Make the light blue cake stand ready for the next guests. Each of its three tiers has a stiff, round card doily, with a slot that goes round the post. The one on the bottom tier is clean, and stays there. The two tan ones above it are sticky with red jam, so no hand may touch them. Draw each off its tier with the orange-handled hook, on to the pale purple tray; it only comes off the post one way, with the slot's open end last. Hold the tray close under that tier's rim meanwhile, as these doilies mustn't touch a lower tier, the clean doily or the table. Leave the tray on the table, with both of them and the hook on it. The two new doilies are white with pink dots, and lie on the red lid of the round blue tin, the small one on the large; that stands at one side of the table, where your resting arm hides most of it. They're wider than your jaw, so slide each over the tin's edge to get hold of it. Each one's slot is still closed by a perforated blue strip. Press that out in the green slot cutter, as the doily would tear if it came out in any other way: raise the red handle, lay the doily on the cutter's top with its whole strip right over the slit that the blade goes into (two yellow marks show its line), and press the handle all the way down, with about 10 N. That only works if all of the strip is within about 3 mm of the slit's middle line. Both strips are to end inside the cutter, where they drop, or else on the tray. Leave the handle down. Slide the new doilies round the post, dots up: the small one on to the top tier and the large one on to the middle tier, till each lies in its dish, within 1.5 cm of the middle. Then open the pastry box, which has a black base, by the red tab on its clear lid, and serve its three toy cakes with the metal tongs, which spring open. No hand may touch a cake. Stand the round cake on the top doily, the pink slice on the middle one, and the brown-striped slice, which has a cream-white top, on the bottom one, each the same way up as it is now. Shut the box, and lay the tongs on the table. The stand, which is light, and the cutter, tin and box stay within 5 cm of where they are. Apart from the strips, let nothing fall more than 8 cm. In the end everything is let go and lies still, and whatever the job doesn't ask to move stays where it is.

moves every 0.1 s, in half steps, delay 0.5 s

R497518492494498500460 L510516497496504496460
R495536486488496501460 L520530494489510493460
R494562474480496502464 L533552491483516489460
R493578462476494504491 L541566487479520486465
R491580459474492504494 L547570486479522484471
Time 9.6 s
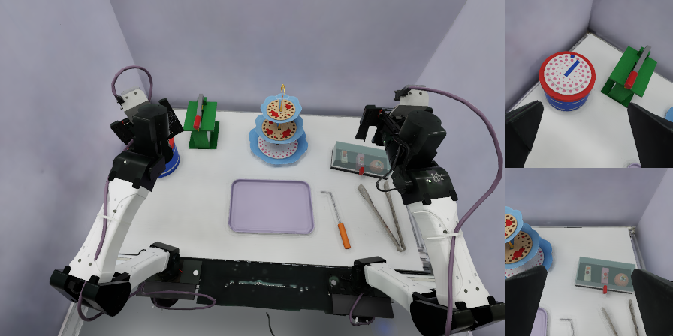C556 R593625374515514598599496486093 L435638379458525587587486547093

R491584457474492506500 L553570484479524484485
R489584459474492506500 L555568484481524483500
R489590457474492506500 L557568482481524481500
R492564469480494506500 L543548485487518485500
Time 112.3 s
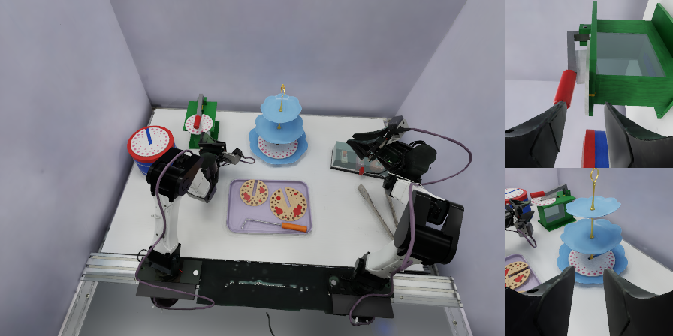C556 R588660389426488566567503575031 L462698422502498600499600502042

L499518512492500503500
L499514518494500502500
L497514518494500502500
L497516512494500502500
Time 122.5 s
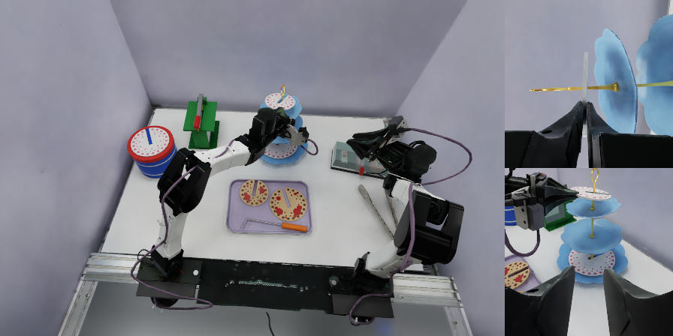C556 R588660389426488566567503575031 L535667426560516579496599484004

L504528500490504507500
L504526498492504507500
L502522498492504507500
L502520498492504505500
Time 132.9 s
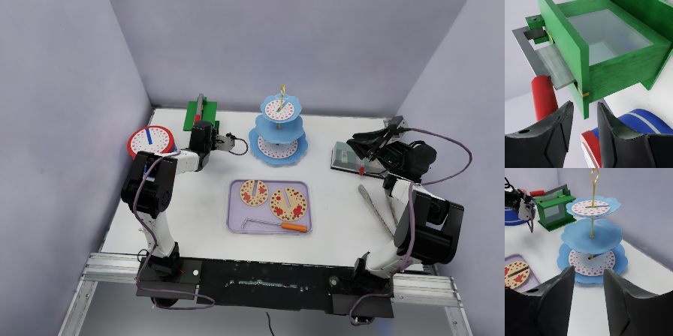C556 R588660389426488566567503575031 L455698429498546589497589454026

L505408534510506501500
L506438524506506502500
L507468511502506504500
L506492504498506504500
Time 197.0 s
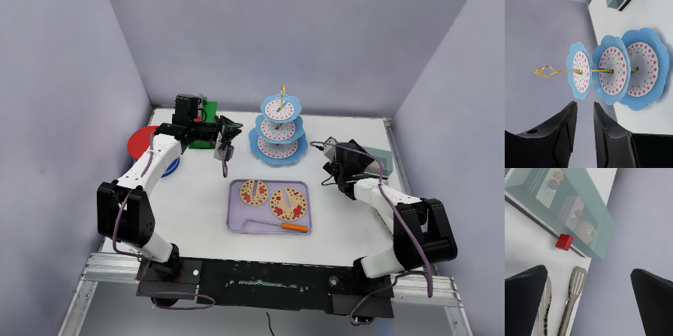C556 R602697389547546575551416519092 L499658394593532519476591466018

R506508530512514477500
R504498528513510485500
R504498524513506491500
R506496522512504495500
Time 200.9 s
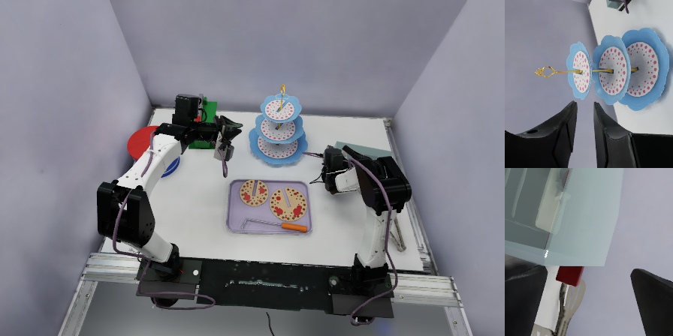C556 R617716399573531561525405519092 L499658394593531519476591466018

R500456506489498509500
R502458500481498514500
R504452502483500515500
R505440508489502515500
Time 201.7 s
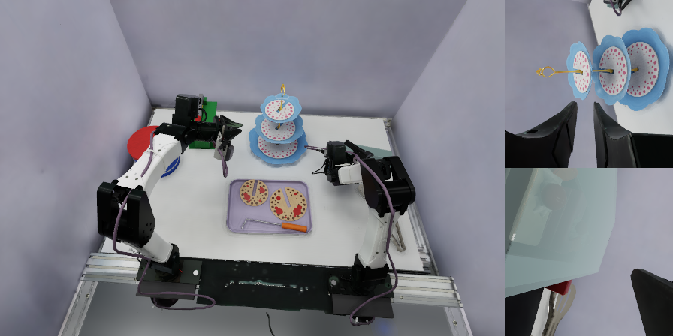C556 R617713402571539559528408528092 L499658394593531519476591466018

R510426529503504514500
R510428529503502514500
R510434531501502514500
R510446531499502514500
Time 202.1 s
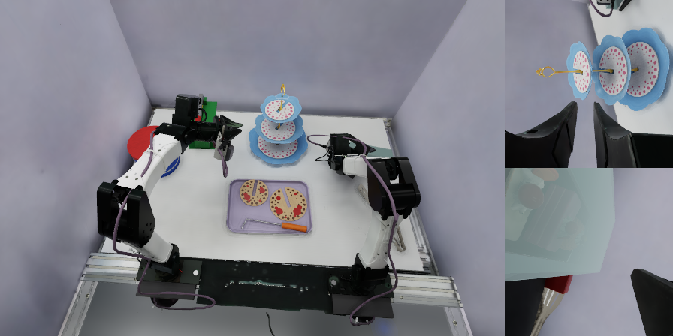C556 R618708405568550554534413537092 L499658394593531519476591466018

R512456531495504514500
R512466531493504513500
R512474529493504513500
R514480529493504513500
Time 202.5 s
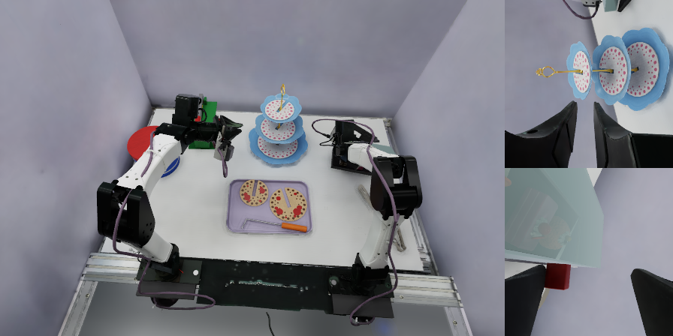C556 R620700410565554553540416537092 L499658394593531519476591466018

R514482531495504512500
R514482531497504510500
R514486525499504510500
R509490511500504506500
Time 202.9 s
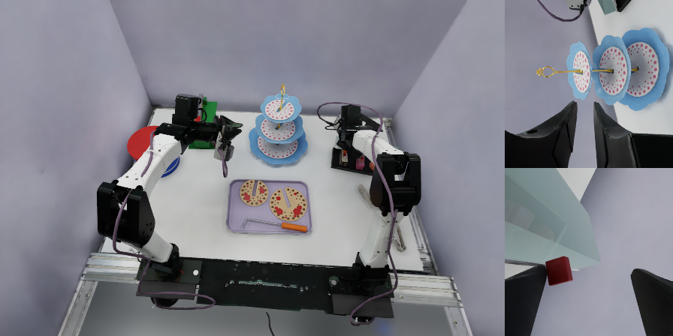C556 R622694416562559552544419539092 L499658394593531519476591466018

R509492507500504506500
R509492507500506504500
R511490511502506504500
R511488513502506504500
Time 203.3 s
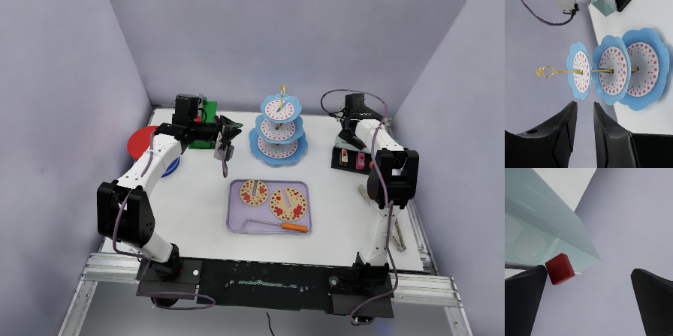C556 R624691423559563550548423541092 L499658394593531519476591466018

R511488511502506506500
R511488513502504506500
R511490507504504504500
R508492501504504502500
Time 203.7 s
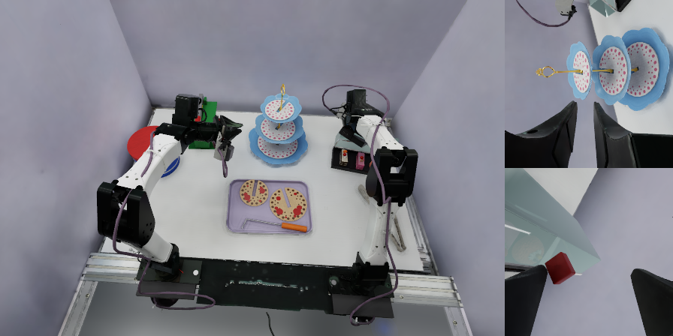C556 R624691425558565549549424542092 L499658394593531519476591466018

R506492498
R506492498502506502500
R506492498
R506492498
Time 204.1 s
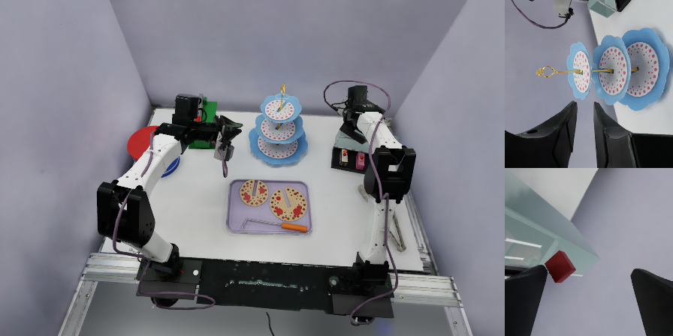C556 R625690428557566549551425542092 L499658394593531519476591466018

R506492496
R506492496
R506494498
R504494498
R504494498
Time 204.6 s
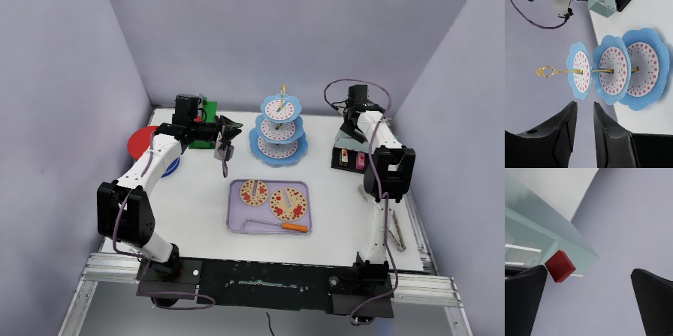C556 R625690428557566549551425542092 L499658394593531519476591466018

R504496498
R502496498
R502496498
R502496498
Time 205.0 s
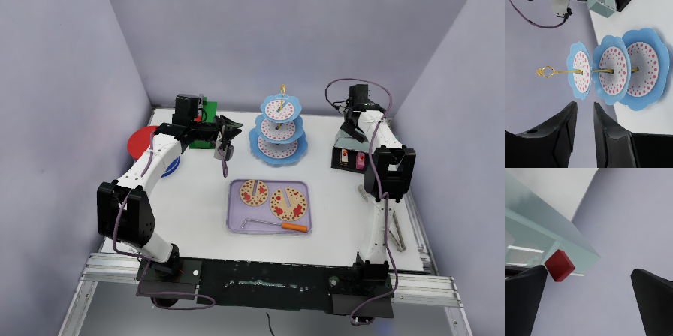C556 R626690428557566549553425540092 L499658394593531519476591466018

R502496500
R502496500
R502496500
R502496500
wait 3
R498492496504498500500
R495488492506496500500
R490488477510494503500
R485486461515492509500
R480494445520492523500
R474502444529490536500
R471516440532488548500
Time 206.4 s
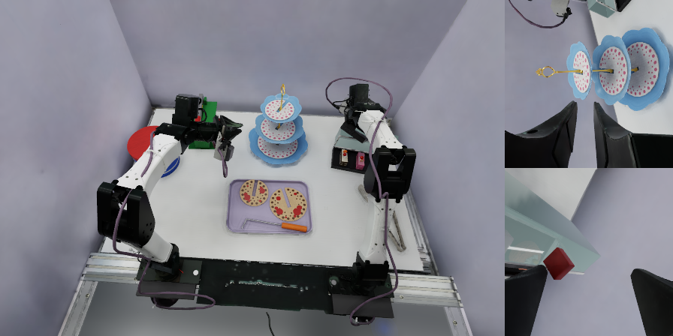C556 R626690428557566548553425540092 L499658394593531519476591466018

R471532434532488554500
R469528462525488544500
R465530463524488544500
R463534461526488546500
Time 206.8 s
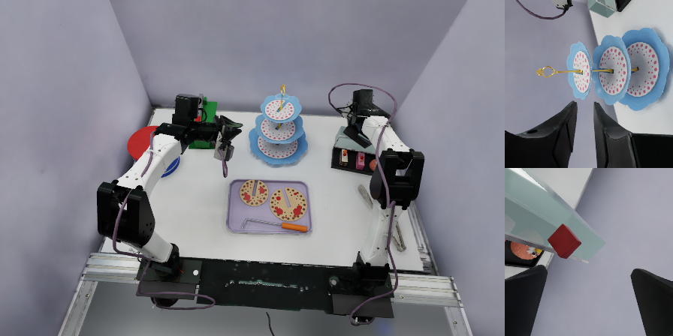C556 R627689419556566550554425537092 L499658394593531519476591466018

R461540457519486543500
R462536447520486545500
R466528448524486546500
R462532455521486542500
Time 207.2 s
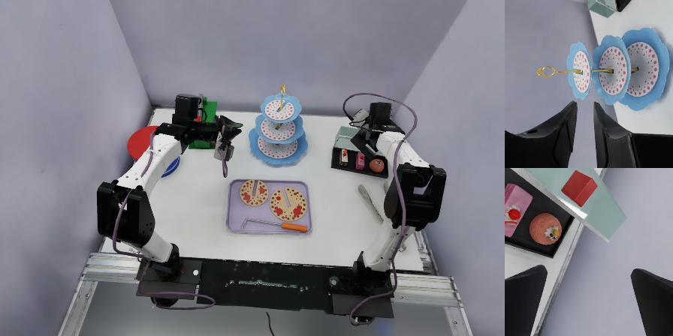C556 R629690407545568558567431529092 L499658394593531519476591466018

R460536447520486547500
R458534447524484548500
R454536453520484545500
R456536445520482545500
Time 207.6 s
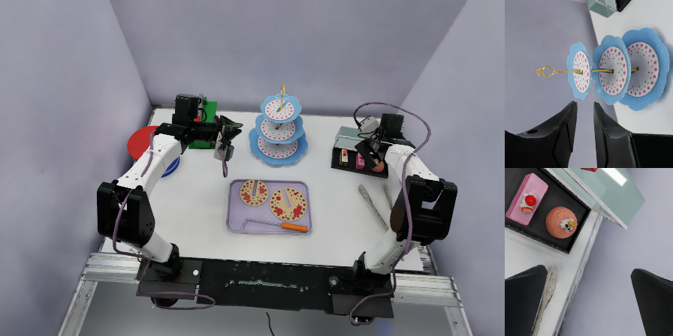C556 R630693398534569563576440524092 L499658394593531519476591466018

R456530445522482546500
R452534452519480543500
R451534444520480547500
R449532444524478548500
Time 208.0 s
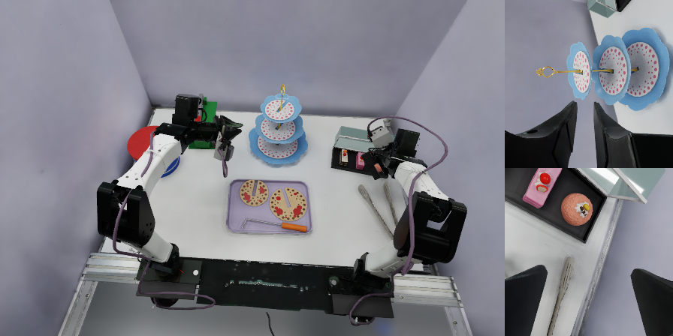C556 R631696387524569569585451519092 L499658394593531519476591466018

R446534450520478545500
R447534442522478544500
R445532442524476544500
R442532446521476542500
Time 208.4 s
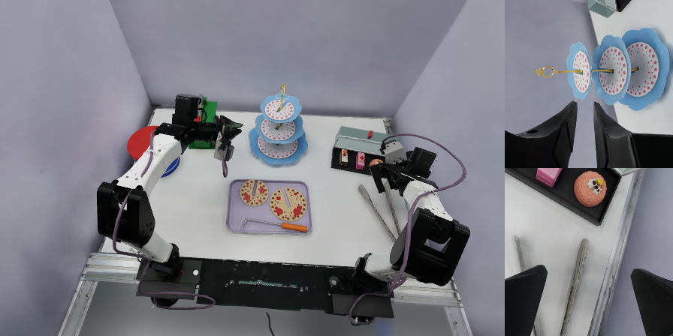C556 R633699376514566574592463515092 L499658394593531519476591466018

R452530450519480537500
R451526462517480533500
R451528464512482531500
R453530466510484529500
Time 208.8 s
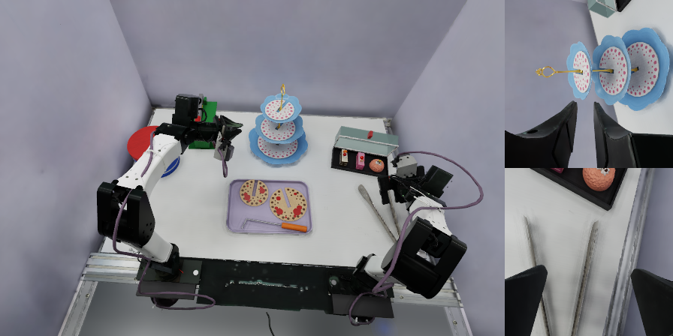C556 R634703365504561579597477512092 L499658394593531519476591466018

R450528472508484527500
R446528480508482525500
R444530482506484526500
R445530484506484526500
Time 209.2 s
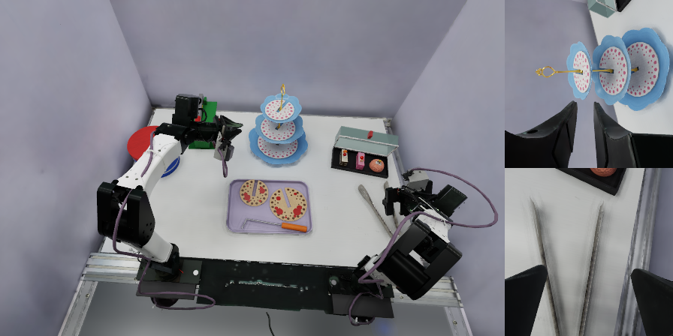C556 R636705356499555584599488509092 L499658394593531519476591466018

R447532484506486526500
R449532484506488526500
R449532486506488526500
R445528492506486524500
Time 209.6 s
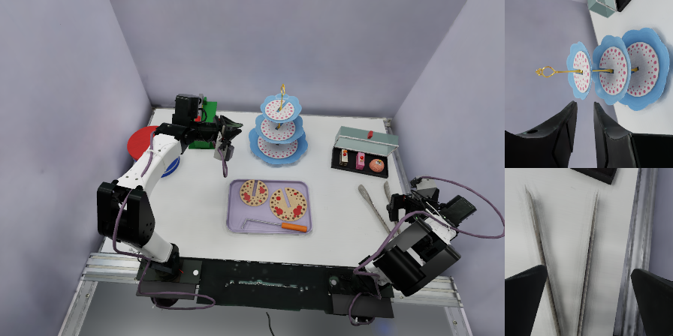C556 R638706352499553585599491507092 L499658394593531519476591466018

R444524498506484524500
R442522501506484522500
R442520501506484522500
R444520502506484522500
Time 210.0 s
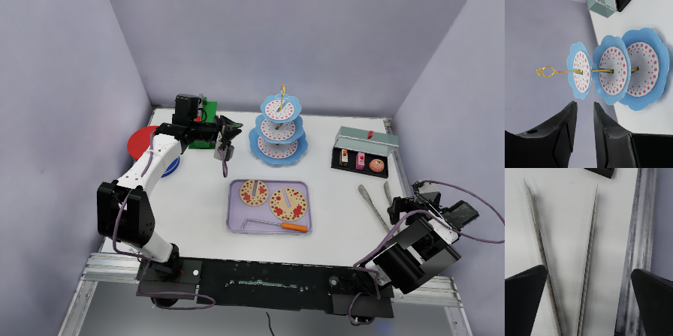C556 R639707349499553585600493505092 L499658394593531519476591466018

R444518502508484521500
R450516502508486519500
R460506503507490513500
R476496506507492508500
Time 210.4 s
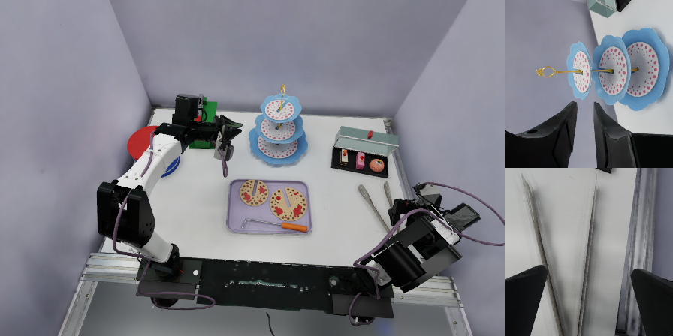C556 R639708349499553585600494505092 L499658394593531519476591466018

R489492507504494504500
R494492506
R498496504
R504496504
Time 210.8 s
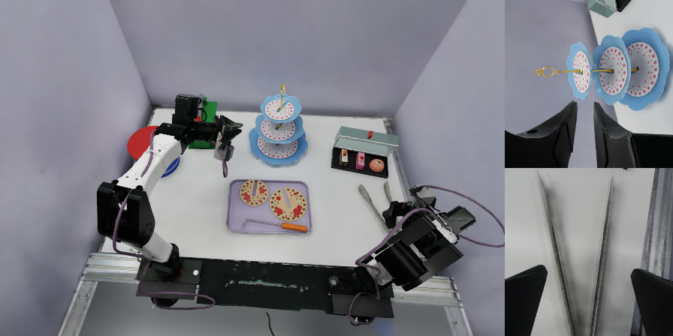C556 R634711348491552585600502509092 L499658394593531519476591466018

R506496502
R506496502
R506496502
R506496502
